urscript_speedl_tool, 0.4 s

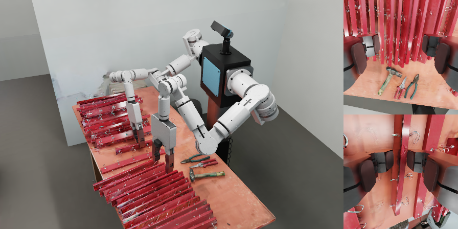R -199 1271 1514, 17 91 -37, 39 -41 -83, 39. L -48 1124 1178, -3 100 -5, -58 2 82, 102. Camera 1298, 0 56 83, 100 0 0

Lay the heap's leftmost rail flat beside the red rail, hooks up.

speedl(in_tool([-0.001, -0.007, -0.008, -0.03, 0.00, 0.00]), a=5) # right
rq_move(154) # right
speedl(in_tool([0.000, 0.000, 0.000, 0.00, 0.00, 0.00]), a=5) # left
rq_move(2) # left
